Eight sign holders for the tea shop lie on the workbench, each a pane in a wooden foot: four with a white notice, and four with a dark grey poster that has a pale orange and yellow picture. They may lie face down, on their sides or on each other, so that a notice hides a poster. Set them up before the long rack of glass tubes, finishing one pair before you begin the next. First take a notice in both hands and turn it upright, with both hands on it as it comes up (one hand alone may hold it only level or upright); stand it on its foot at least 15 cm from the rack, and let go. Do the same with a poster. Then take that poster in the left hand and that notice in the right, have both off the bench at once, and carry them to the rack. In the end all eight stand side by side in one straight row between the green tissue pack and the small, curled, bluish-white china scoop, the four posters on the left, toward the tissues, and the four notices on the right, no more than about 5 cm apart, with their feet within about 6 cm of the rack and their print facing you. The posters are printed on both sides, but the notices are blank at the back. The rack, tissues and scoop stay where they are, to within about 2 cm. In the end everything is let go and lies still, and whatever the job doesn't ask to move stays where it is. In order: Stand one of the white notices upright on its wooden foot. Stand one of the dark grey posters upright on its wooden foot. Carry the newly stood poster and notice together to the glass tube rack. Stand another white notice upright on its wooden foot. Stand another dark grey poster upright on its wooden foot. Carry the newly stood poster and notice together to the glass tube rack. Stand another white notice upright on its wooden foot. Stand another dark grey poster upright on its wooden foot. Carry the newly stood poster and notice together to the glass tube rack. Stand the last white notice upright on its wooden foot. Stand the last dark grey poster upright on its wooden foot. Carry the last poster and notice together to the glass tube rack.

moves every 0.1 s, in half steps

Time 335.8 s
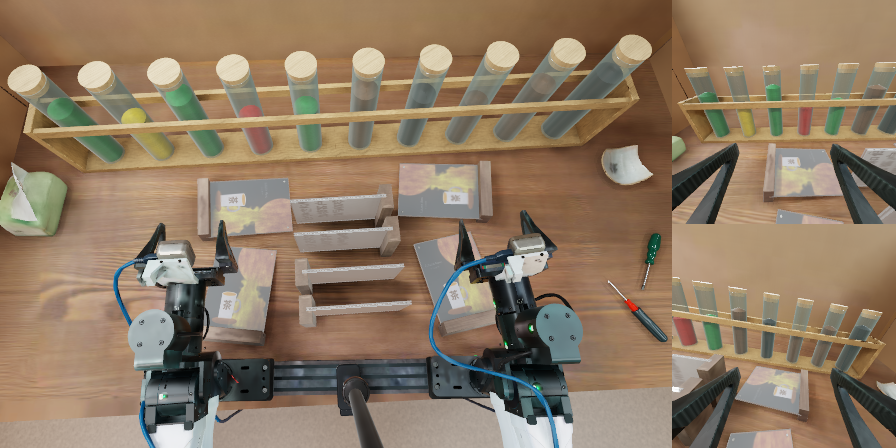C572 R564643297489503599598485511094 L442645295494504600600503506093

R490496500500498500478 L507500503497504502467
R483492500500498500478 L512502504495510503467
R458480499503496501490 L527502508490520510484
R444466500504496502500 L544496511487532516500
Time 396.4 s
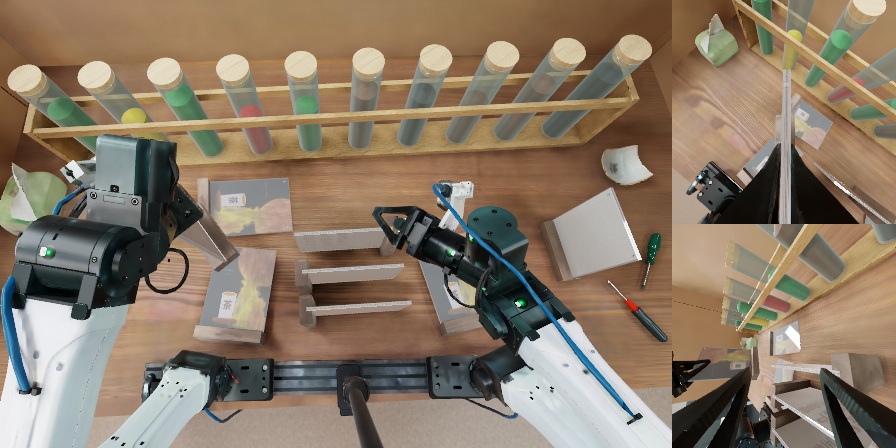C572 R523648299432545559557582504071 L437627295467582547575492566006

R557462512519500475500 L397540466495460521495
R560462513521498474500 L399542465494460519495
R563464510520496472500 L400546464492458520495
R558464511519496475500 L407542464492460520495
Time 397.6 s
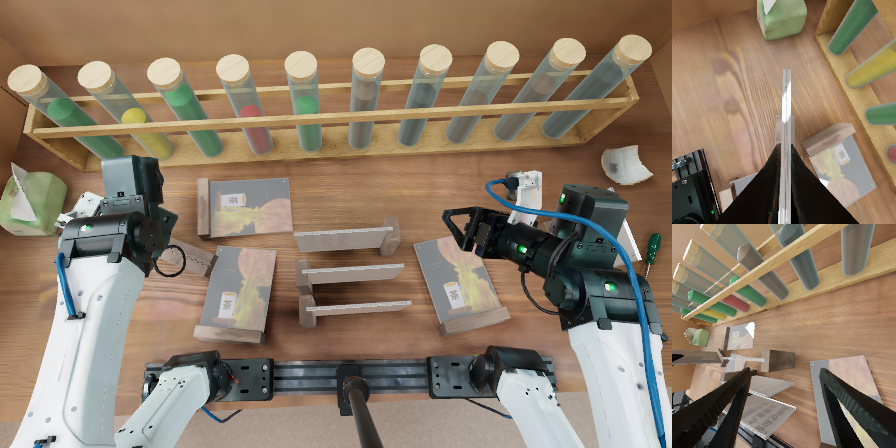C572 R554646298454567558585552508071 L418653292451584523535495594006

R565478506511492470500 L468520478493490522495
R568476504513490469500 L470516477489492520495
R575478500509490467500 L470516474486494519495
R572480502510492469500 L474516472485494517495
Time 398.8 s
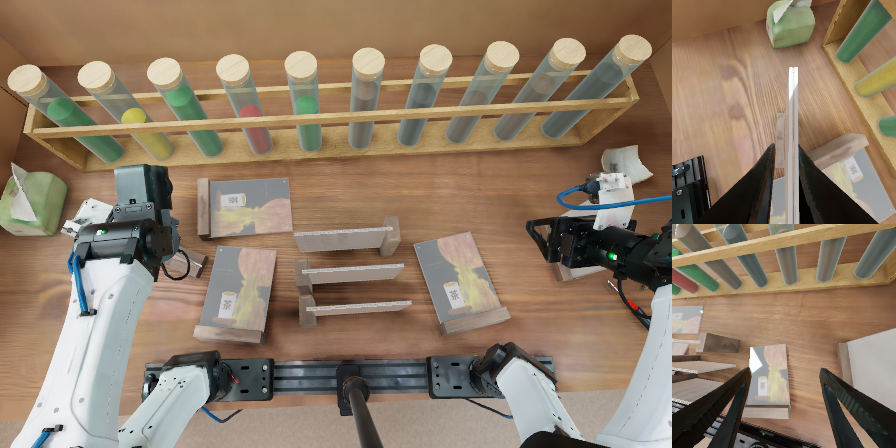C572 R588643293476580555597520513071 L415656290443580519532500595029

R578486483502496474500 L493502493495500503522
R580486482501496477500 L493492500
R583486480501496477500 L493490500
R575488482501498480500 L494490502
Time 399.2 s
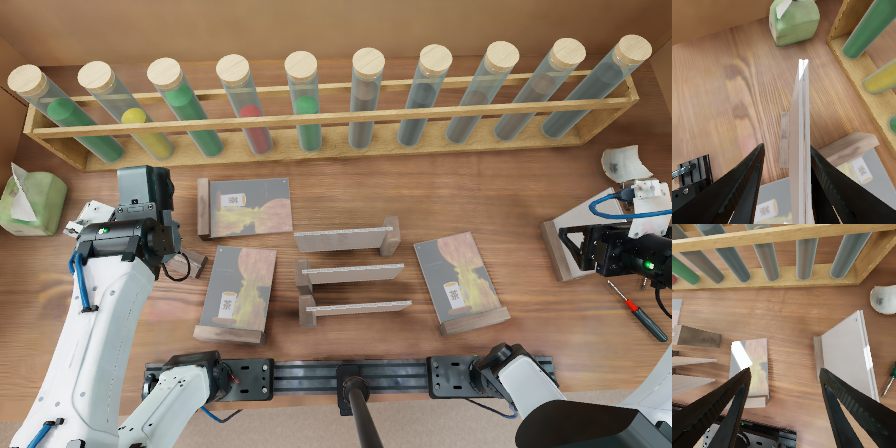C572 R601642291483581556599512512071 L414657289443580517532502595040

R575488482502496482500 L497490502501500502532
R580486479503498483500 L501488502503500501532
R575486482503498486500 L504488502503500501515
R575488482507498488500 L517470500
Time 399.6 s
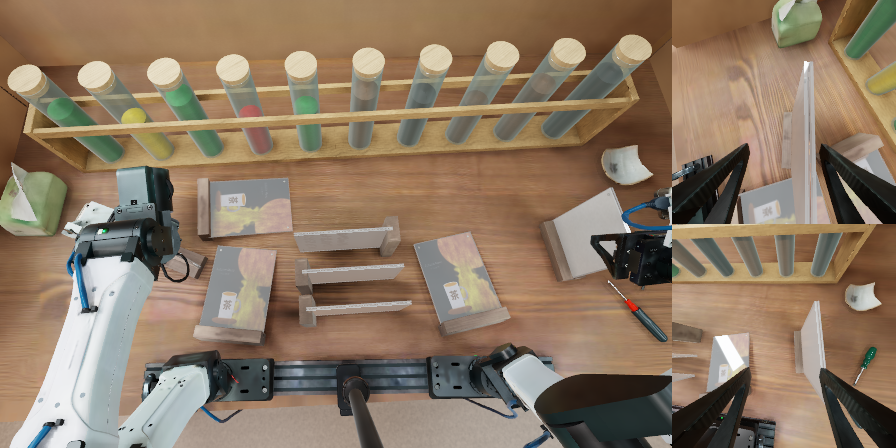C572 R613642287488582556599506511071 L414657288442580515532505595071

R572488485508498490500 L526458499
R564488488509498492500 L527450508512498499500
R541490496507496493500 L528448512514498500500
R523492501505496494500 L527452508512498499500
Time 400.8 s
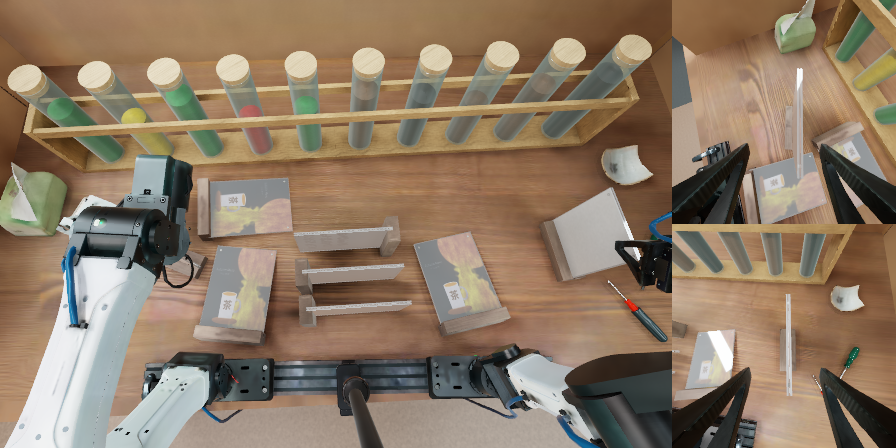C572 R622644286489581558599503514071 L422644285441579516533505594071

R513494501 L510486510509498499500
R511494502 L506490513508498497500
R511494502 L507490510508498497500
R510494500 L507490510506498498500
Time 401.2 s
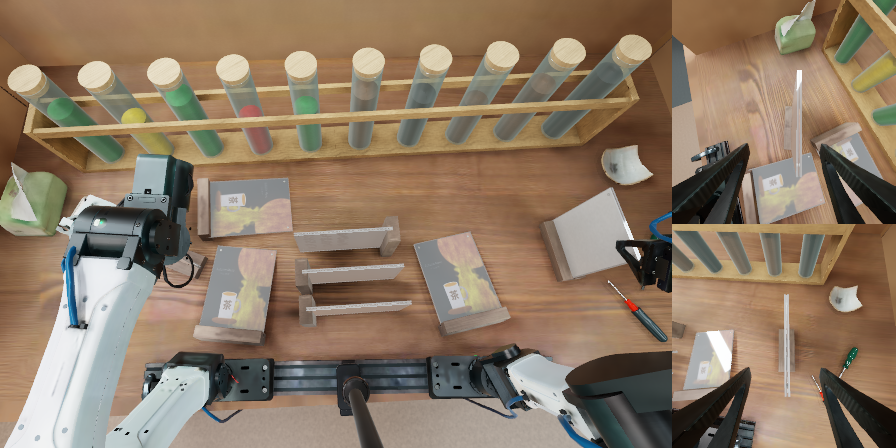C572 R623644287490581558599502514071 L422644285441579516532504595071

R510494500 L507492510506498498500
R510494500 L507490510508498497500
R510494500 L506494508
R507492500 L506496505
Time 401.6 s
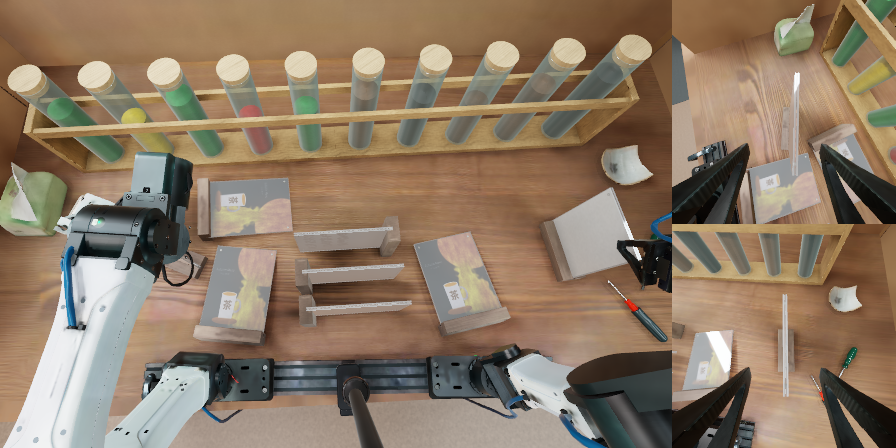C572 R623644287490581558599502514071 L422642286441579518531502595071

R506494501 L505500504
R503496501 L504500502
hold
hold
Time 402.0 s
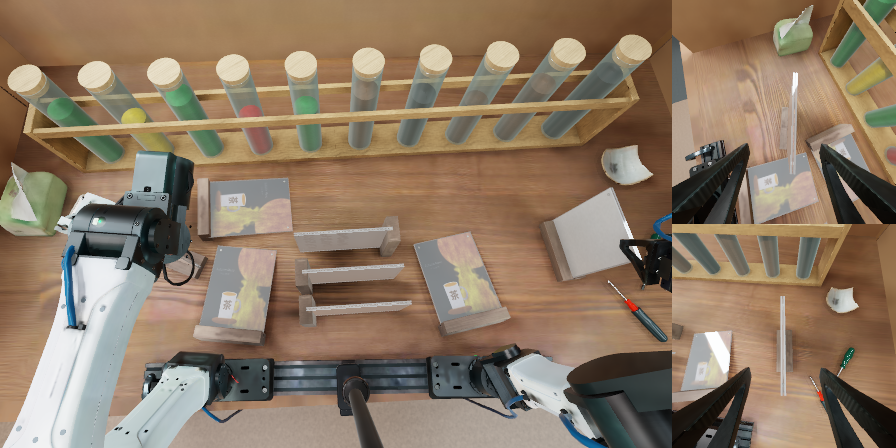C572 R624643287491580559599502513071 L422642286441579518531501595071

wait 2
R499504503 L499504503500504500500
R499506506 L496506505
R496520515501500502500 L488518511500508500500
R490536524 L478530517500508500500
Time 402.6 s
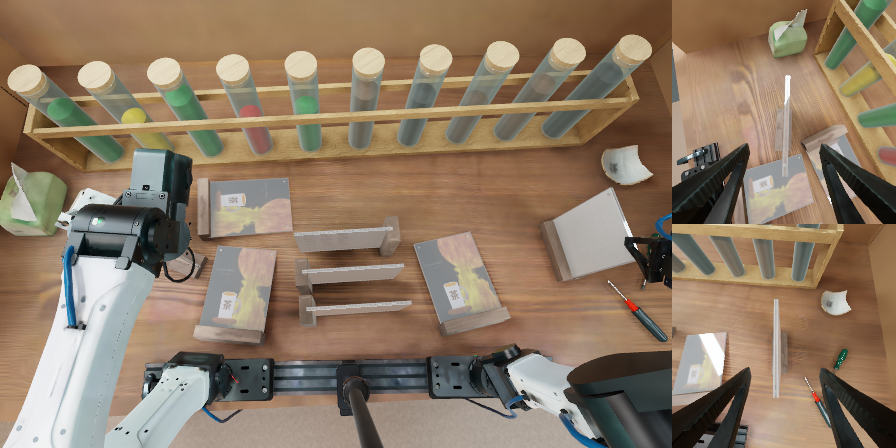C572 R627643288495579561599497512071 L422642289441578522532497595071

R478556532500498507500 L469550511493508500500
R467572537498496511500 L466560507488508501500
R467570533496498512500 L465564502486508500500
R468566527495500513500 L467564498486506500500
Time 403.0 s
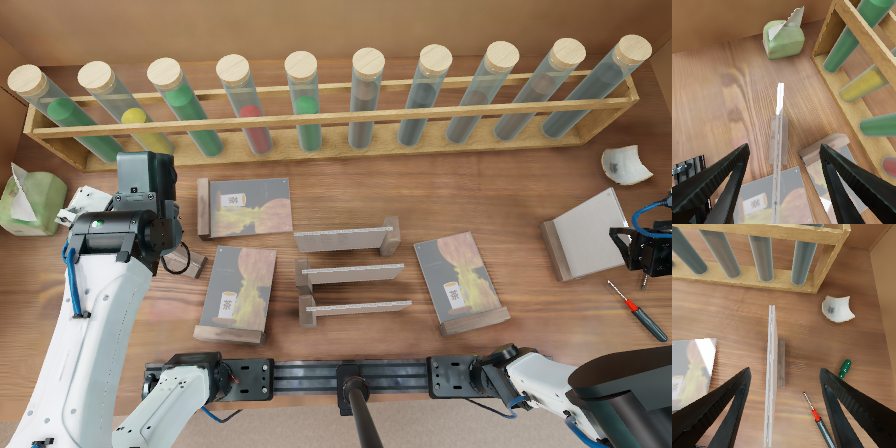C572 R626650295495578563599495514071 L416649293441577524533496594071

R469554519495500513500 L474554494486506500500
R472548512493500512500 L480544492487506499500
R475538505494500509500 L487534492489506498500
R477532501494500509500 L492528491492504498500
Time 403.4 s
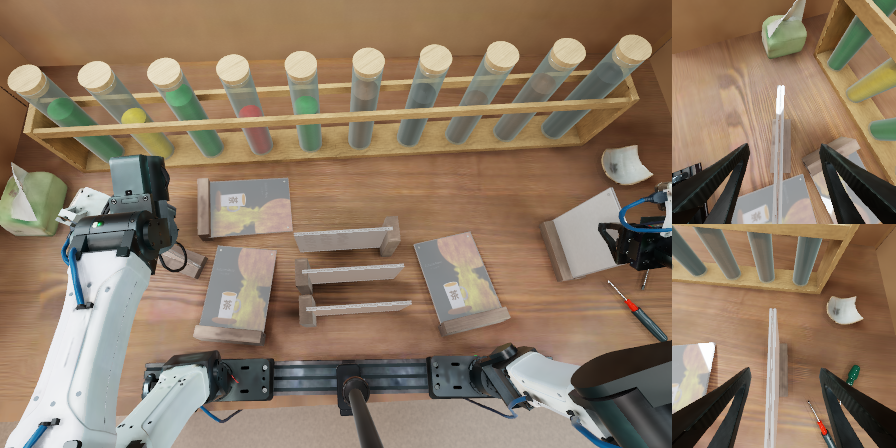C572 R625654297494577563599497514071 L414653294441578523534498594071

R479528497494498509500 L495524489492502498500
R479526497493498507500 L497522488492502498500
R479524497493498507460 L497522488492502498460
R479522497495498506460 L497520488494502499460
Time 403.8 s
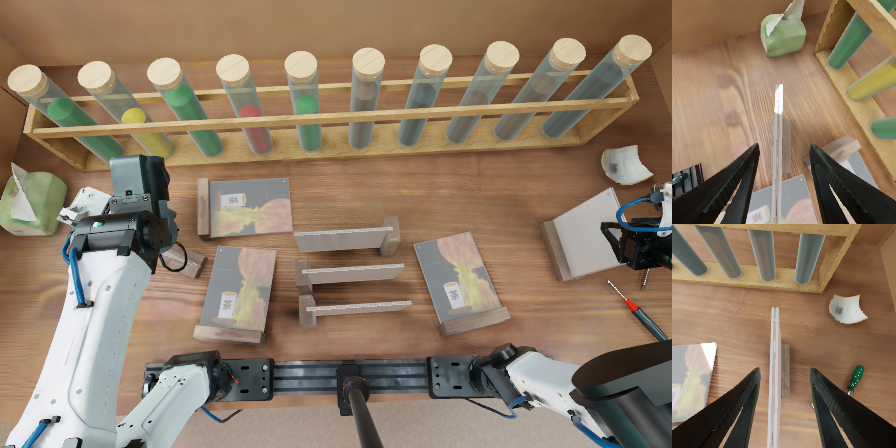C572 R624655297492578562599499514042 L414654294442578523535499594042

R485520496495500506460 L497520488494500499460
R491512497495500503468 L497514492494500499468
R496506498497500499479 L498506497497500499480
R498506497497500499494 L499504498497500499495
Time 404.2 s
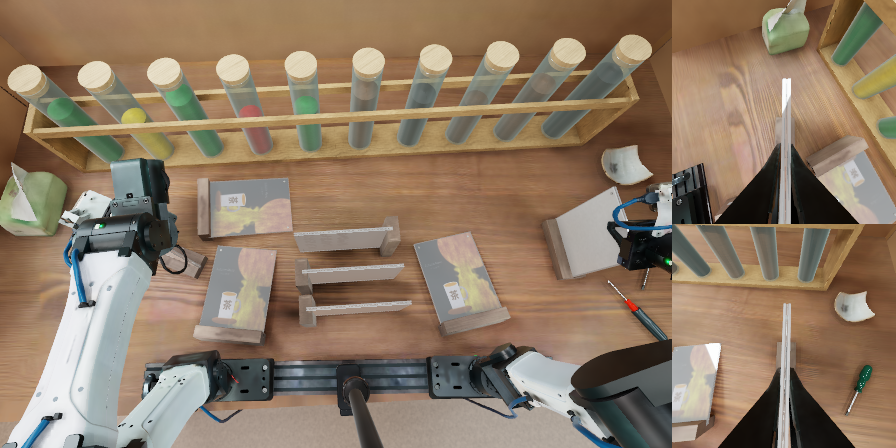C572 R622656297491578562599501513007 L413655293442579521535501594006

R498508497497498499494 L499504498498500501495
R498508497496498498494 L499504498498500501495
R498504497 L498502497
R498498497 L499502496
R499480496 L501498497
R501462497 L499496498
R506452508499510496494 L499490498
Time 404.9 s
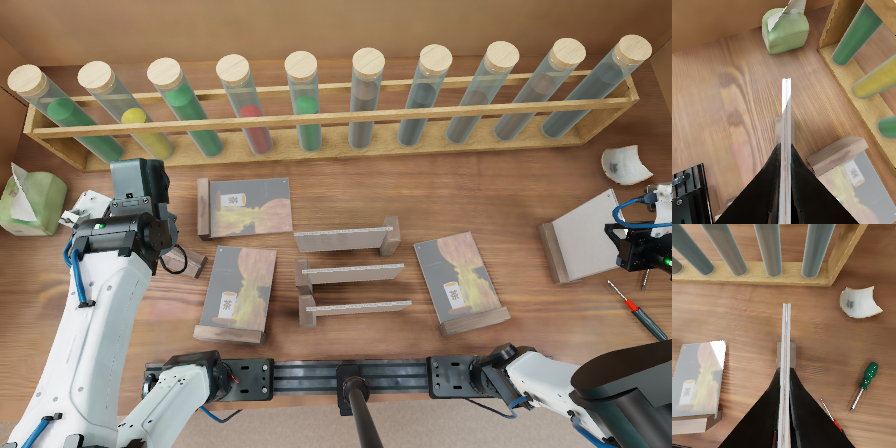C572 R621655296488580559599505513007 L413655293442579521535501594006

R515444521504522492494 L499484498
R517446532506538491494 L499472498
R517444535507548493494 L498460501
R513450533507554495494 L492452506
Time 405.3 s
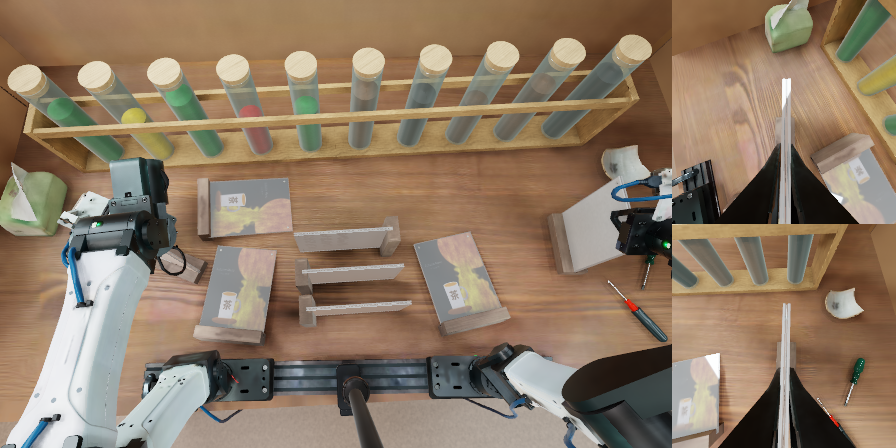C572 R622652301501580559600500499006 L413655291443580518535504593006

R505464525504558502494 L482444512508500502495
R509470523502562503494 L462442516511498502495
R513468523504564499494 L446444517509498503495
R516464523506564498494 L438450519508496504495
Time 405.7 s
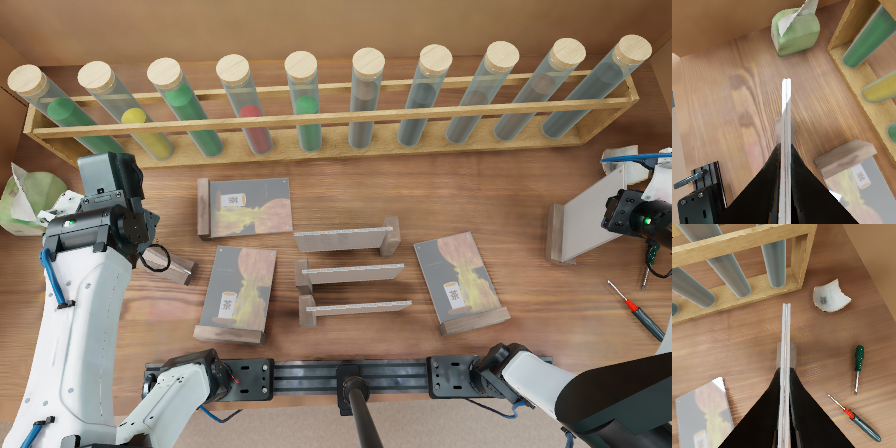C572 R621652307514582556596501474006 L407652290444581515532505595006

R519462521505564497494 L437452524509498506495
R522462521507566495494 L440452536512496507495
R526456528507566493494 L440452543512492507495
R533454533509566492494 L442454554512486507495
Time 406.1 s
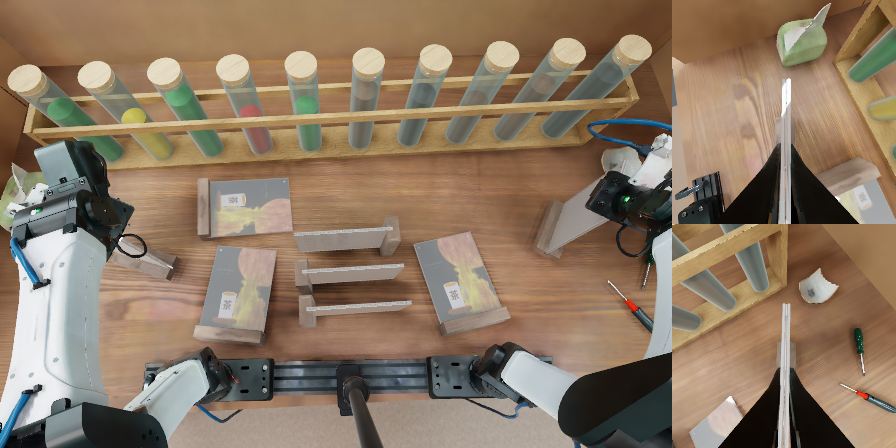C572 R620652311527584547586501449006 L398651293444582512528506596006

R538452537510566490494 L446456559510482508495
R539448539512568489494 L448456562513478508495
R538446537511568488494 L450454561514474510495
R537446540511568488494 L449454557512470511495
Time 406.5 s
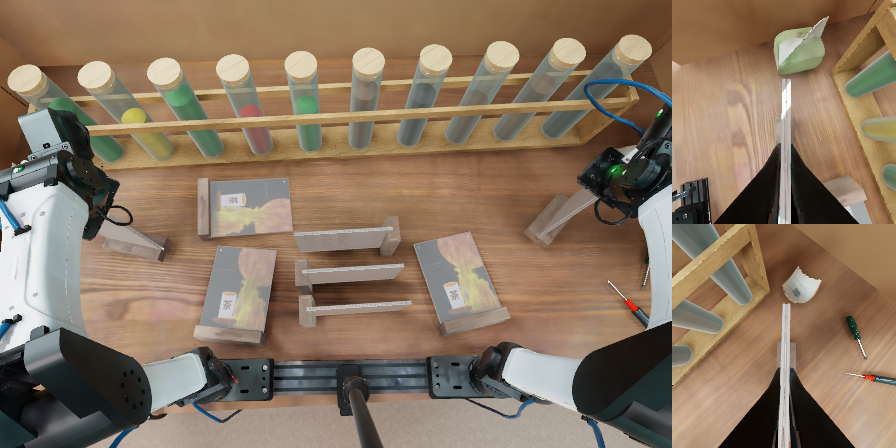C572 R621652317539585535569499428006 L392651303444583507521506598006

R537446540513566487494 L451454556512468511495
R538446542513566487494 L450454554513466513495
R537446540514564485494 L450454551515468514495
R534446532516550484494 L460454537513474515495
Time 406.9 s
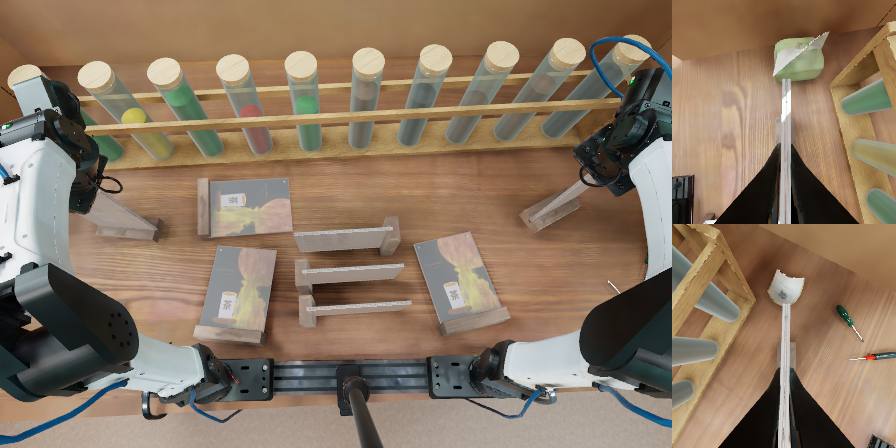C572 R622652323547585521548496412006 L386651311444583500509507599006

R534448532516548484494 L465454531513476515495
R530448530513548484494 L469454529512478514495
R530450533513544484494 L469456529512480514495
R528452530513540484494 L473456524512482514495
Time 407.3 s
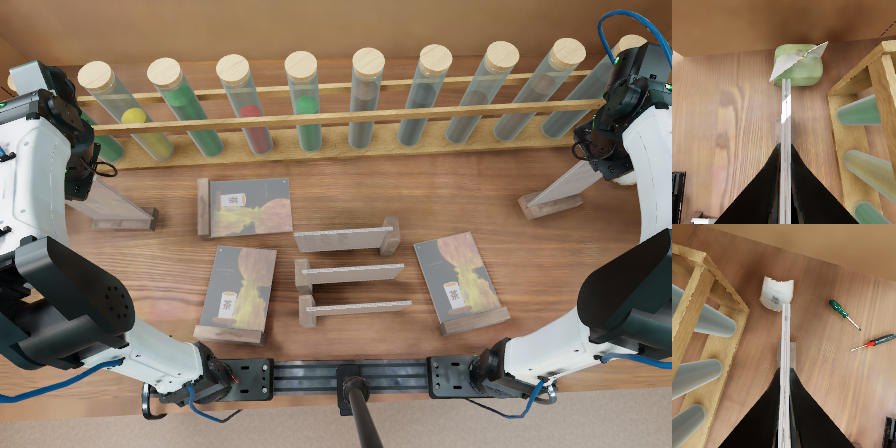C572 R623652327551585511530494405006 L383651315444583496502506600006

R529452524513536484494 L475456517510486515495
R527452525513532484494 L477456516510486515495
R527454525513530484494 L477458513509488513495
R524454520513524484494 L481460511509490513495
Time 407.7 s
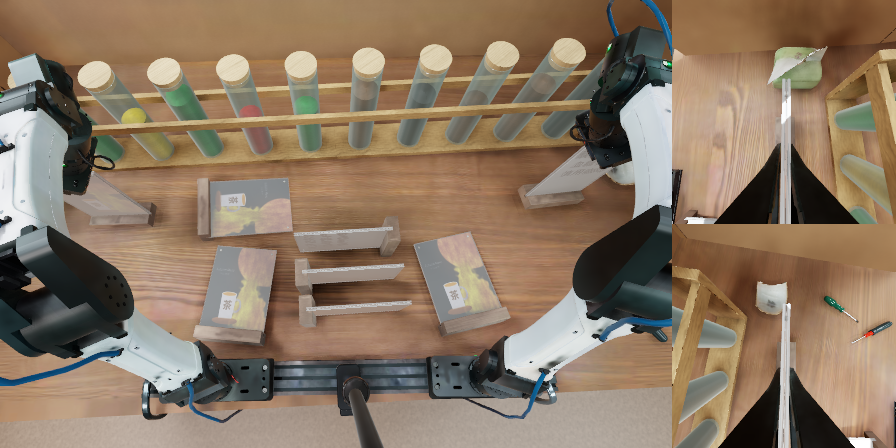C572 R624651330553585504517495402006 L382651316444583494499506600006

R524456517510522483494 L481458511509490513495
R523456516509522484494 L481458511509490513495
R523456516509516484494 L482458510509490513495
R522458511510512483494 L483460507507492514495
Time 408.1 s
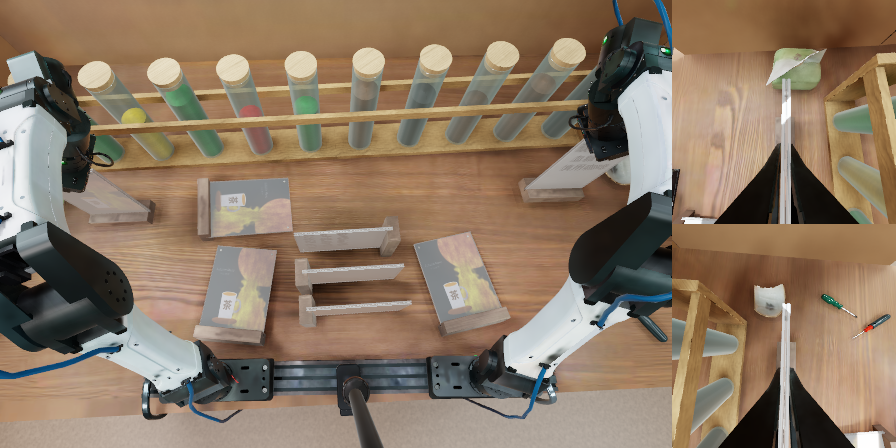C572 R624651332554584501509495401006 L382650317444583494498506600006

R519458506509508484494 L485460506507492514495
R519458504509506484494 L485460506507492514495
R519458504507504485494 L485458506509494513495
R519458504507504485494 L487464506508494512495
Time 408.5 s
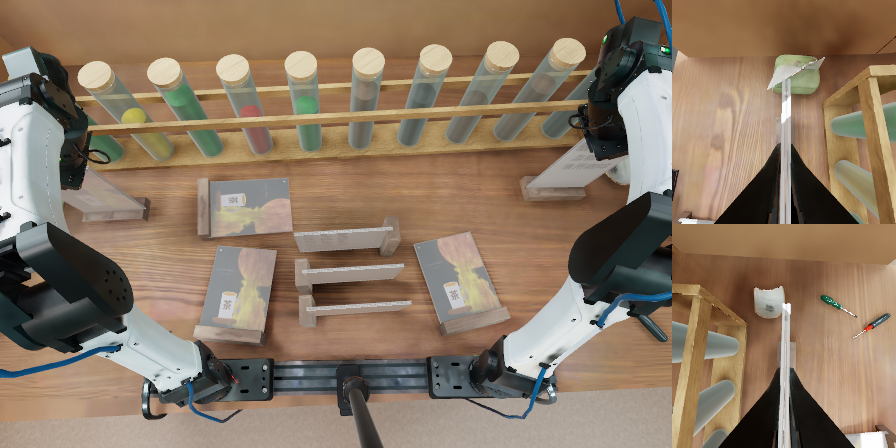C572 R625650332555583501508496400006 L380648318442581494495504600006

R518460505505504487494 L494476502506496508495
R513472501505504489494 L498484501503498505495
R506484498503502493494 L500492500
R502494499 L500492500
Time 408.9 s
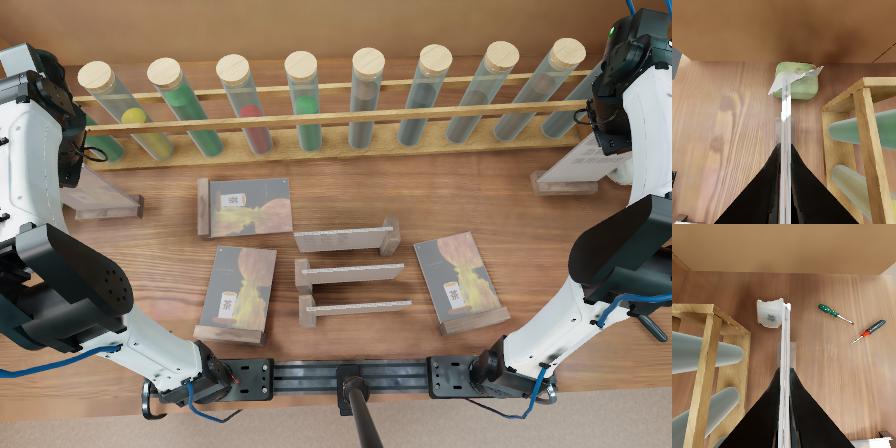C572 R627646332560580501506497400006 L379646318440579494493503600006

L502494499
L503494501
L503494501
L502494499
L500494500
L500496500
L500496500
L502496499
L502496499
hold
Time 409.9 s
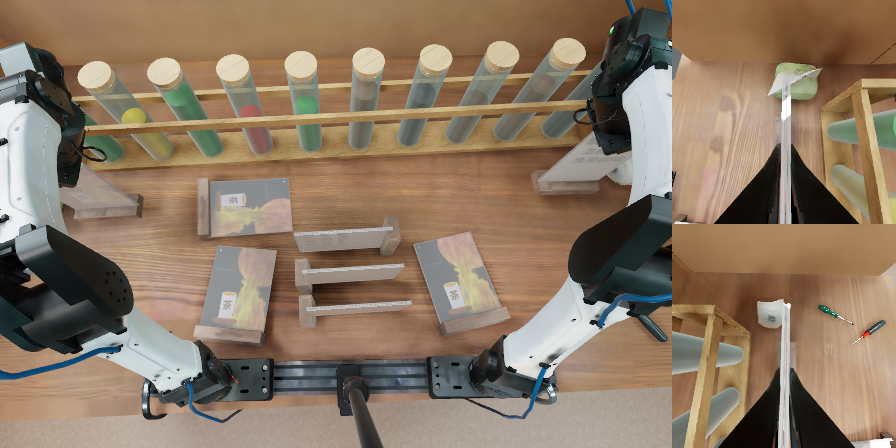C572 R627646333560580502506497400006 L379645318439579494493502600006

hold
hold
hold
hold
hold
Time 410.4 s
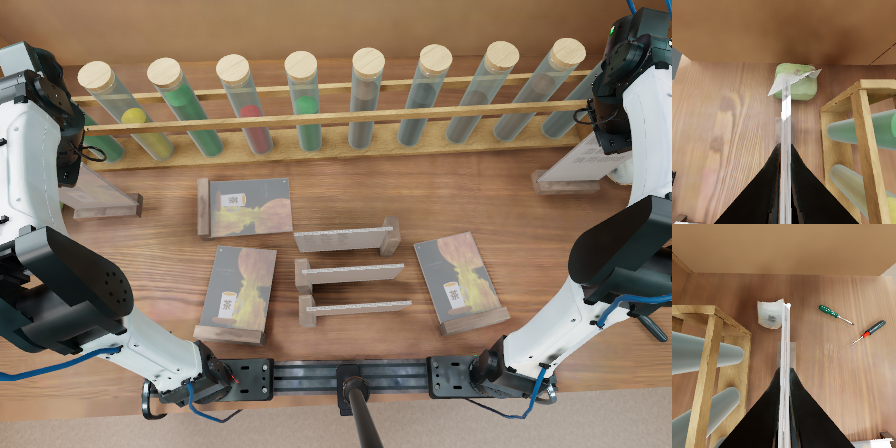C572 R627645333560580502506498400006 L379645317439579494493502600006

hold
hold
R499504498
R499504498
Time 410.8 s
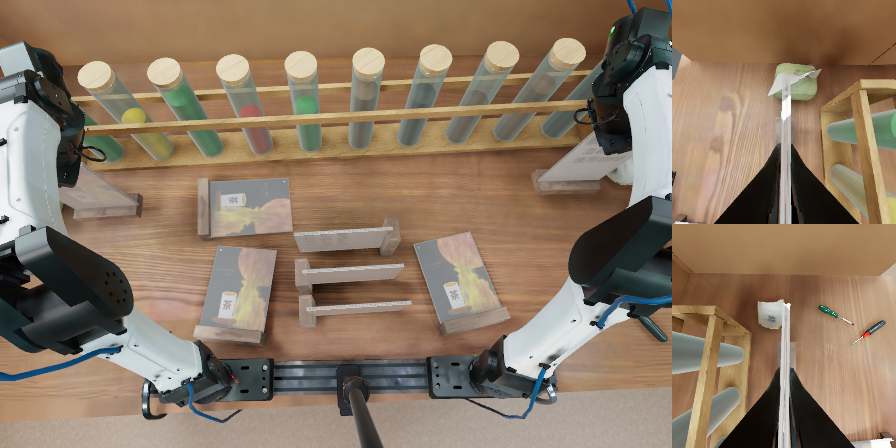C572 R627645332560580502506498400006 L379645317439579494493502600006

hold
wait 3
R507502507 L496504508
R514504517 L490506517
R523512533504500499494 L482514534501502502495
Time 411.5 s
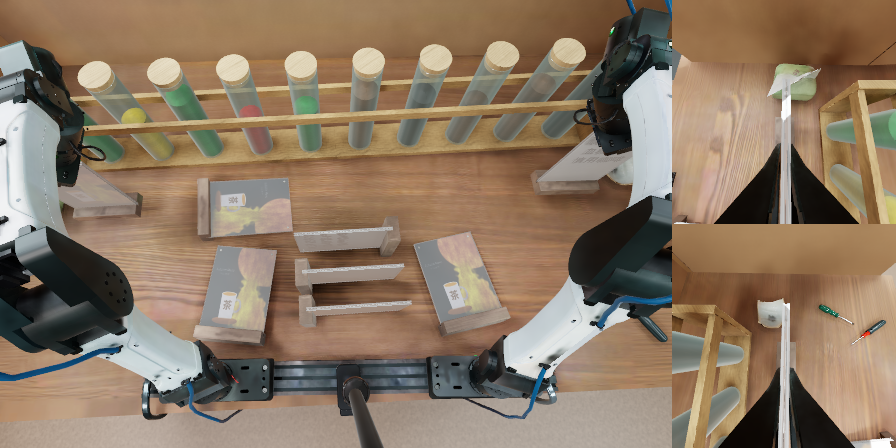C572 R627645333560580503506499400006 L379644318439579495494501600006

R529520546 L475524549
R525530541 L479534541
R521546534496498501494 L480542535
R521546531 L483538531
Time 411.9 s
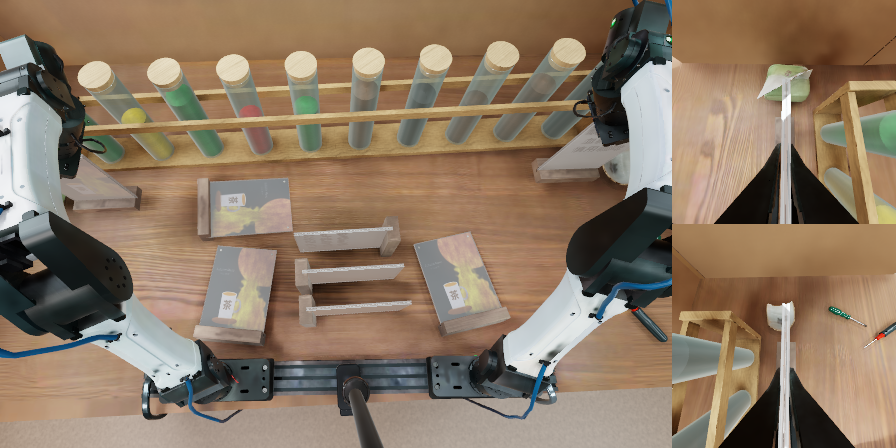C572 R628646339561579507506503400006 L377647323439579496495501600006

R520542530 L482534534
R517544522493500500494 L484534530
R519540524 L486532526500500500495
R518536519 L488532521
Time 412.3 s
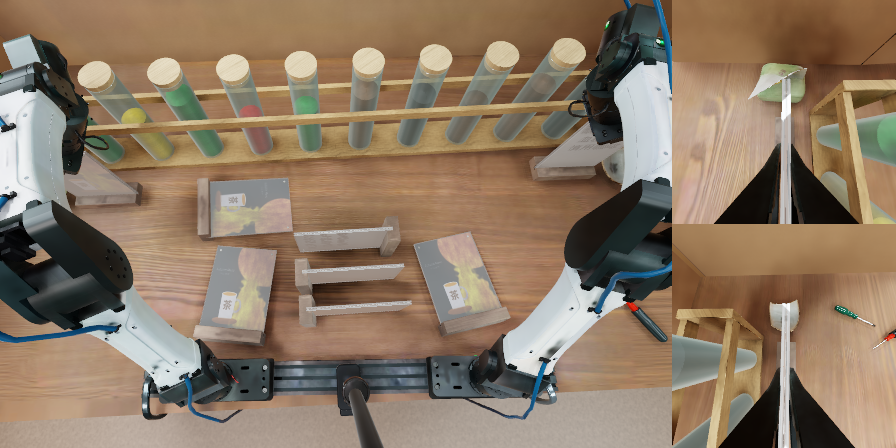C572 R629650341561579507507503400006 L375650326438579497495500600006

R517536518497500499495 L490532517
R516538516 L492538513
R514542510 L492544510496500501495
R511546502491500501495 L493544507494500499495
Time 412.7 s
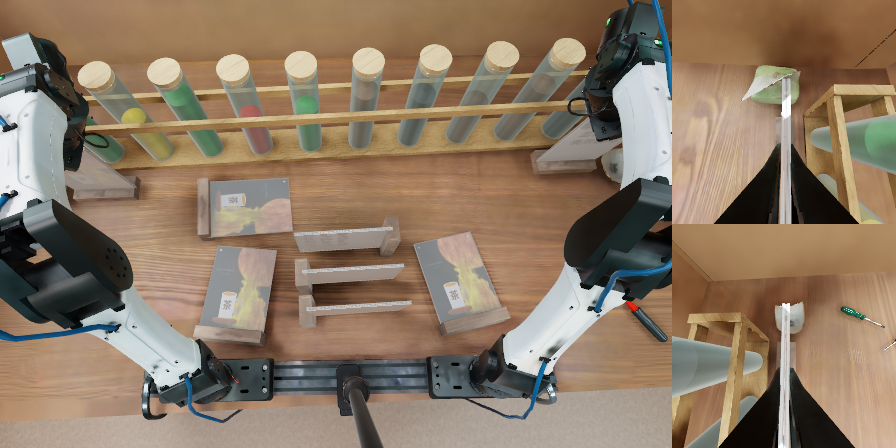C572 R630650343562578510507507400006 L374650328437578500495497600006

R512546499489500502494 L497542502492500498495
R511544498487500502495 L497538499491498497495
R511538498488500501494 L497538499491498497495
R511538498488500501494 L497538499491498497495
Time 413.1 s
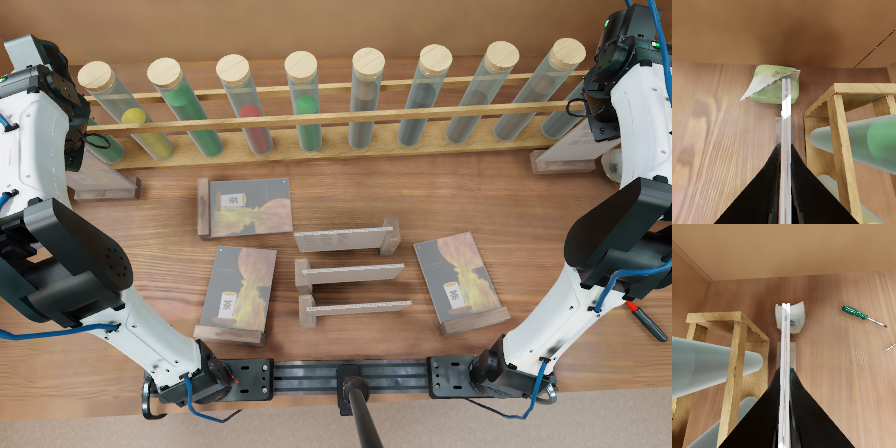C572 R630651344562578510507507400006 L374651329437578499496497600006

R512538497488500501494 L497534499492498498495
R511534498489500502494 L497526499494498499495
R511524498493500500494 L497514499
R509508496 L499504498
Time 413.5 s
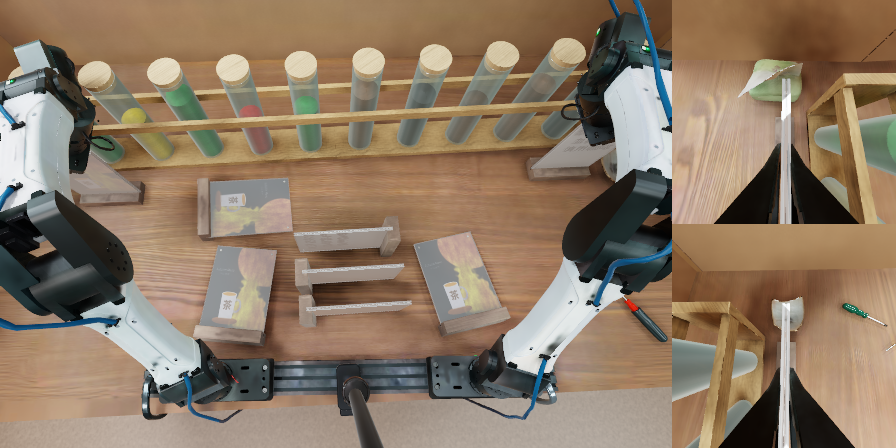C572 R630656344561579506507502400006 L374655329438578497496500600006

R506498498
R503496498
R502496499
R502496499
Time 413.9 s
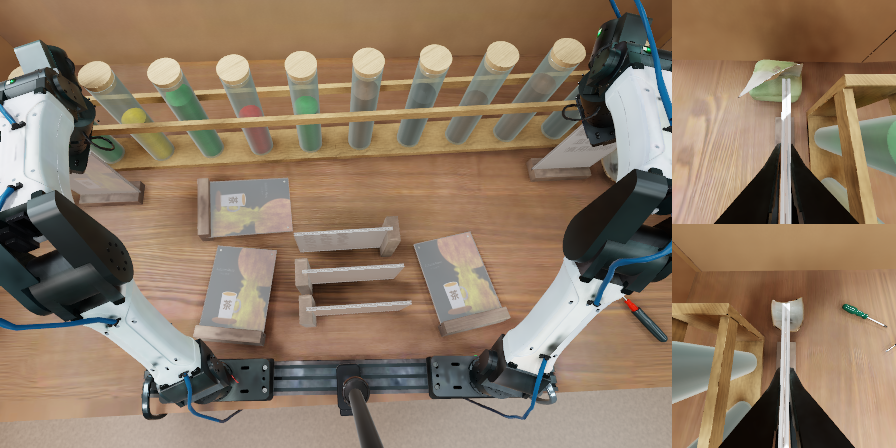C572 R631656343561579506507502400006 L374655329438578497495500600006

R502496499
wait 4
R500502500498500501494 L500508500
R500506500 L500512500496500498495
R500510500 L500516500
R500514500497500502494 L498520501
R498514501 L498520501
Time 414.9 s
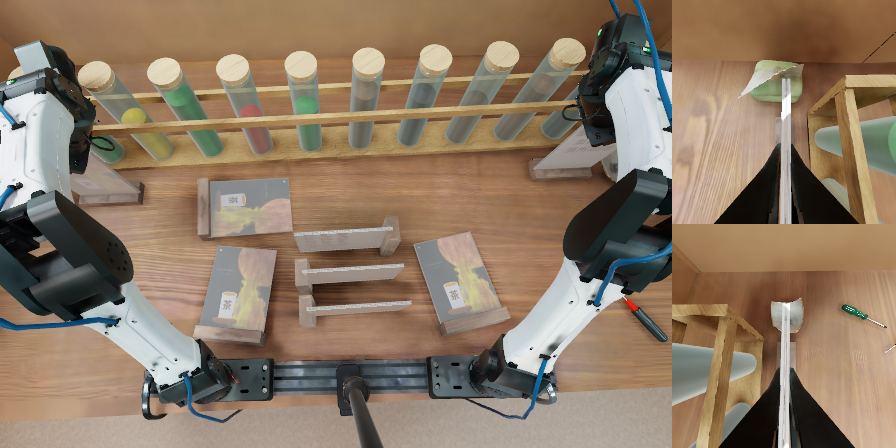C572 R631656343561579506507502400006 L374655328438578496495500600006

R498512501 L500518500
R498510501497500502529 L500518500496500498529
R498508501498500501529 L500516500496500498529
R498508501497500502519 L500514500496502498519
R497510502 L502512503
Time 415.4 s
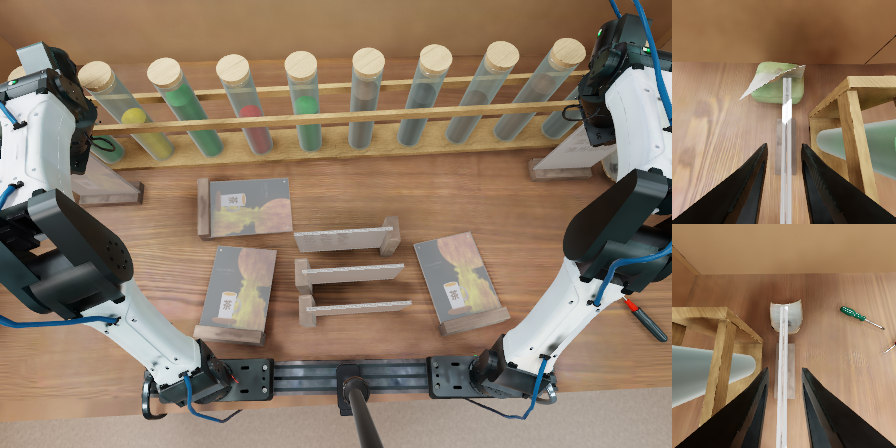C572 R632656343562578505507501400034 L374655328437577495494502600034

R485498503503498505520 L514500503504502495521
R476486504509498506520 L525488505508502494521
R451454500521498505528 L548456506519502496516
R427424496531498506519 L571422507532504497507
